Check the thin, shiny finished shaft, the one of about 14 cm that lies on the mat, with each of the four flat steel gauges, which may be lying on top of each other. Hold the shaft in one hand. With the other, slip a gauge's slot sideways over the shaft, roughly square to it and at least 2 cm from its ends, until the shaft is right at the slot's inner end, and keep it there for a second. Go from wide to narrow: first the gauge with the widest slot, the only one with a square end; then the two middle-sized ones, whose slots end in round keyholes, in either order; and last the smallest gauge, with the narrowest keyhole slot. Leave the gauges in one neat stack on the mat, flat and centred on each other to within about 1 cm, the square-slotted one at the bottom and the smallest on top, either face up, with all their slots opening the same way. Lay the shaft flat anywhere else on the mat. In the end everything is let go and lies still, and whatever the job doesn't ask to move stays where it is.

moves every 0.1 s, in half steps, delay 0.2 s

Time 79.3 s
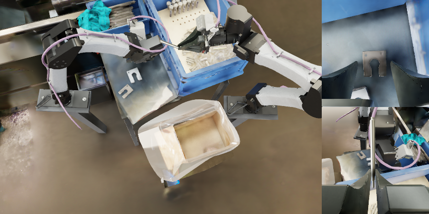C575 R513693354401511491490488599009 L474753378492578562599501513068

L498504497
L498504497
L498504497500500503460
L498504497500500503460
L496504498500500503460
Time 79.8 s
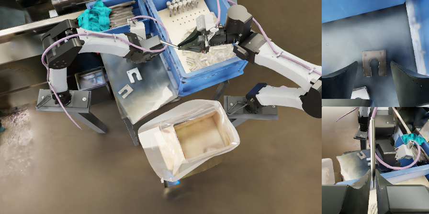C575 R513693354401511491490488599009 L474753378492578562599500513052

L496502501500500503460
L494502499500500503460
L496502498500500503460
L500494500502500499490
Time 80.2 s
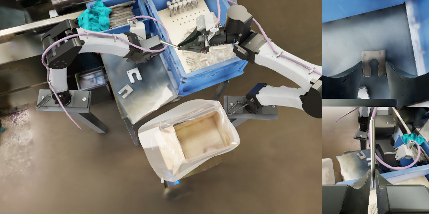C575 R513693354401511491490488599009 L474753378492578562599500513048

L502484503502500496490
L505468504504500489490
L509450505506500485490
L506428505507498477490
L503406508510494467490
L499388508511492461490
L497382510509490460490
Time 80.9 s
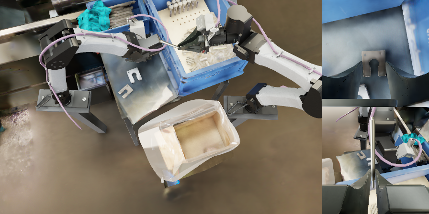C575 R513693354401511491490488599009 L475748378497578563599494512048

L499374511508488458490
L496370508508486458490
L506362508508486455490
L519350508510486451490
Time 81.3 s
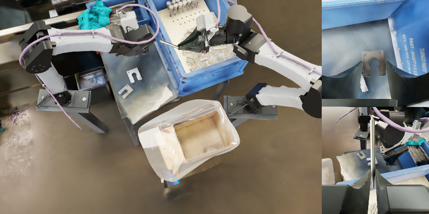C575 R513693354401511491490488599009 L474732378507575565596478515048

L530340509512484447490
L531336507512484447490
L536338500512484447490
L536340497512486447490
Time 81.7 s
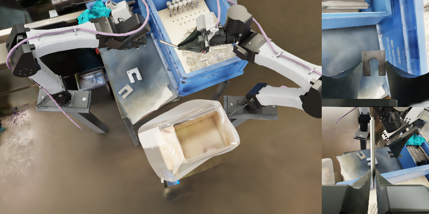C575 R513693354401511491490488599009 L477714379516571568590462519048

L544342488511486449490
L547344486512486450490
L560360476509486460490
L570388466508488474490
